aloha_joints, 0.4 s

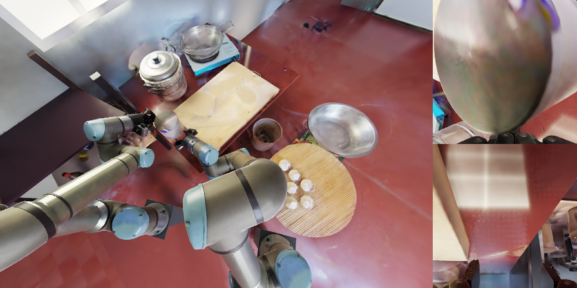R joints 124 -52 115 -209 -67 -15, 445 279 267, 40 75 -52, -88 47 0, 60. L joints 93 -92 140 -180 -104 -66, 492 395 354, 66 -22 -72, -64 35 -68, 0. Camera 158 -78 1029, 34 17 -93, 22 -97 -10
[1.615, -1.611, 2.436, -3.141, -1.819, -1.158, 0.00, 2.157, -0.901, 2.013, -3.654, -1.164, -0.265, 0.68]

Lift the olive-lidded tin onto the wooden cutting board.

[1.415, -1.452, 2.302, -3.190, -1.721, -1.273, 0.00, 1.960, -0.903, 2.044, -3.632, -1.046, -0.360, 0.68]
